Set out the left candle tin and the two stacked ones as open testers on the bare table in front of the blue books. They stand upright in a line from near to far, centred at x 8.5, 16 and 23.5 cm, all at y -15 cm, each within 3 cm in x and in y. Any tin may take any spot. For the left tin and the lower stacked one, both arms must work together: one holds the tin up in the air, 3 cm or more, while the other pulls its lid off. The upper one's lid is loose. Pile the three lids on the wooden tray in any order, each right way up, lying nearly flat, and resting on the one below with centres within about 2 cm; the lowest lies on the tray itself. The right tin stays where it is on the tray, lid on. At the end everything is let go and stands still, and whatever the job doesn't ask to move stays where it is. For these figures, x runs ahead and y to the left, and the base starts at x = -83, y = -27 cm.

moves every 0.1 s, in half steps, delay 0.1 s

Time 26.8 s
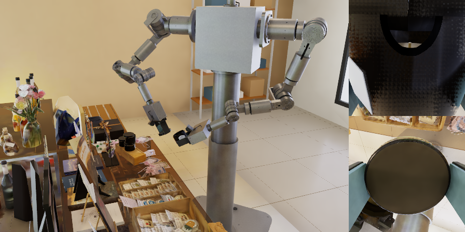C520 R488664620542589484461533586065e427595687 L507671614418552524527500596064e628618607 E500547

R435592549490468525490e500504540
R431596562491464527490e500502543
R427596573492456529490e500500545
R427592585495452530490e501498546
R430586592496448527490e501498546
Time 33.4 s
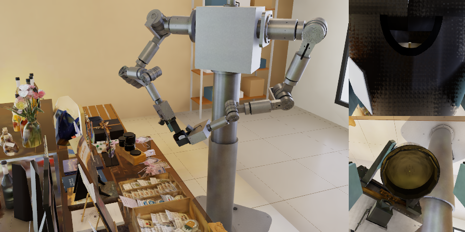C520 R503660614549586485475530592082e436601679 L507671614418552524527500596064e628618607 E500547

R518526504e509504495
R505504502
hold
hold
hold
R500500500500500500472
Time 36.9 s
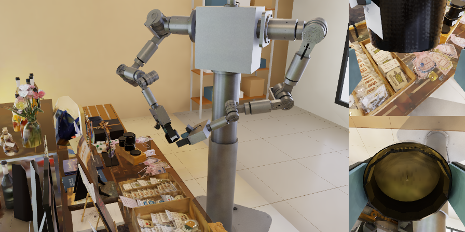C520 R496666616547587487474528593063e433599681 L507671614418551524527500596082e628618607 E500547

R428592501505500513490e505502497
R414600508504500516490e505502497
R400606515505500518490e504502495
R385608525506498521490e506502495
R376602534507498523490e506502495
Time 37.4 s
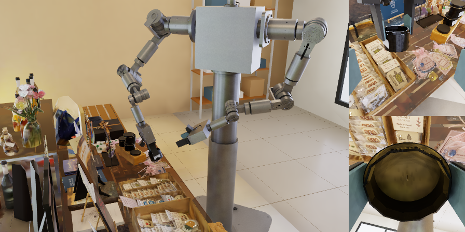C520 R473692617534593491470520593063e434600680 L507671614418551524527500596082e628618607 E500547

R369592542506498524490e505502497
R364580550506496524490e504502498
R366566555506496524490e504502498
R374550553506496524490e504502498
R385538552505496522490e504502498
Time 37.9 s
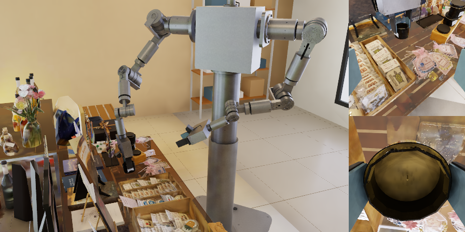C520 R437714629513599496463508593063e435600679 L507671614418551524527500596082e628618607 E500547

R407526546505496518490e504502498
R431516536505496513490e504502498
R461508520502498508490e502500499
R486502507e500500500
R496500502
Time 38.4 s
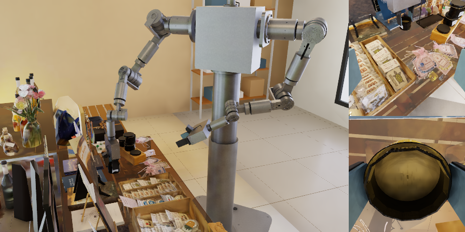C520 R419719638500600500459501591063e436601678 L507671614418551524527500596082e628618607 E500547

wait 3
R490506498
R482514496
R486514494
R495516494
R500520496
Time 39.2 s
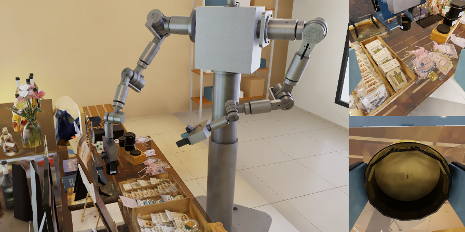C520 R416722639500600500459500591063e441603673 L507671614418551524527500596082e628618607 E500547

R506516495
R501512497
R501504497500502500519
R500502500500500500519
R499500503500500500510
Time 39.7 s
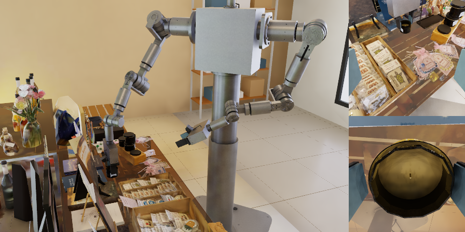C520 R416725637500600499460501592076e446605668 L507671613417551523527500596082e628620607 E500547

Re507500492
Re512502487
Re512500487
R502482499e457486535
R500462500e424472566
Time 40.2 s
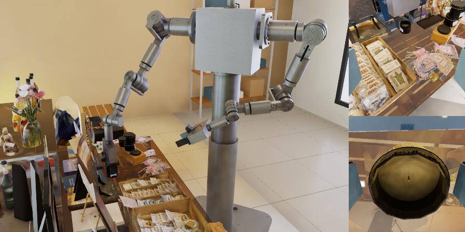C520 R416724637500600499460501592081e443604671 L507670613417551523527500596082e628620607 E500547

R507454523501488502500
R528452528501478502500
R543446541500472500500
R553438542498470501500
R553434542496468502500
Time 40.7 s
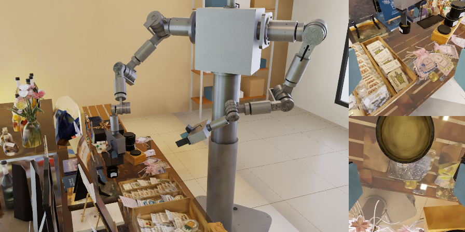C520 R425712644501600501445500584081e427597690 L507670613417551523527500596082e628620607 E500547

R554432540496468502500
R548438536498472501500
R543444532498474501500
R520466512496486502500
R500488496
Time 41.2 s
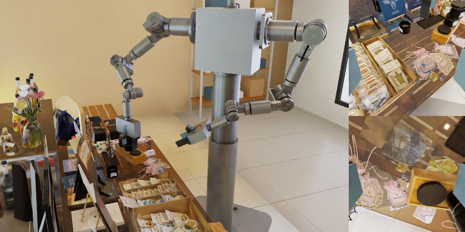C520 R440697655501600501425500566081e421590704 L507670613417551523527500596082e628620607 E500547

R492494488
R494494488
R494494488
R494494488
R496496493
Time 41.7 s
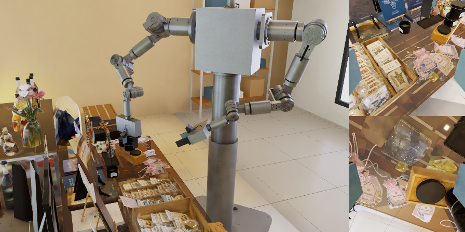C520 R440697655501600501425500566081e421590705 L507670613417551523527500596082e628620607 E500547

R497498495
hold
hold
R496502506500496500500e500500504
R493504526499484503500e498494519
R487504549499472503500e495484539
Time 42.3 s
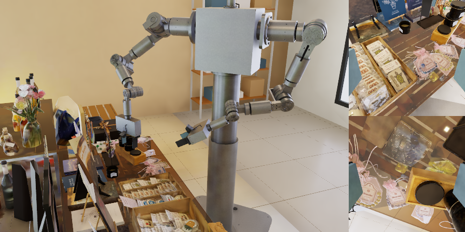C520 R439696656500600500423500564081e421589707 L507670613417551523527500596082e628620607 E500547

R483502572501460502500e493474553
R479500587502452504500e491464561
R484494596501444502500e490456564
R488488600501440502500e490448564
R490482599503442501500e491444556
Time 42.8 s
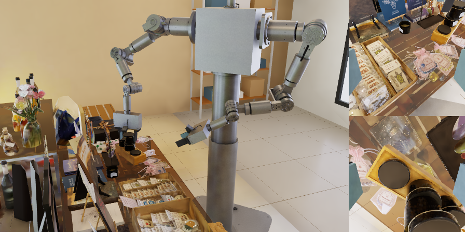C520 R435695675498600498403499524081e419580720 L507670613417551523527500596082e628620607 E500547

R497478591504446498500e492446547
R498478575504452498500e494452537
R501482558504462498500e495462525
R502490535502478499500e497478513
R500496513500492500500e498492505
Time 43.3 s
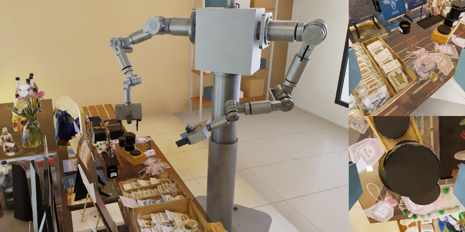C520 R434690694500600500402500480081e417569730 L507670613417551523527500596082e628620607 E500547

hold
hold
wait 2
R495512498
R492524497
R495522498
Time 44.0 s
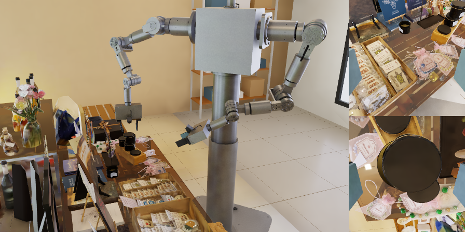C520 R434692695500600500402500478081e417568730 L507670613417551523527500596082e628620607 E500547

R497524499
R499528498
R502522499
R502514499
R500510500
